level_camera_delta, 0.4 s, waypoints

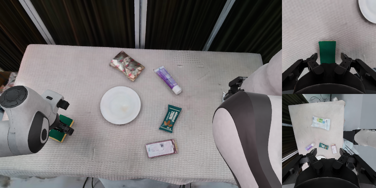R 234 514 154, 0 100 5, -6 5 -100, 85. L -318 812 189, 1 100 -1, 91 -1 -41, 85. Camera 848, 1 92 38, 100 -1 0

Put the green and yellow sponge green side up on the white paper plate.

L498508504500499501499
